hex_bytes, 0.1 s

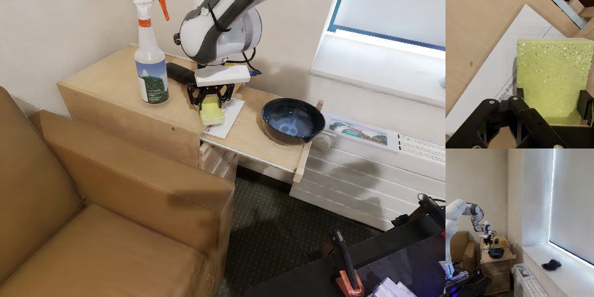R -12 468 646, 0 100 0, -97 0 -25, 58. Camera 476, 4 70 72, 100 -6 0

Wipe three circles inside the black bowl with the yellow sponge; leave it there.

81A7AF720800800800CD3
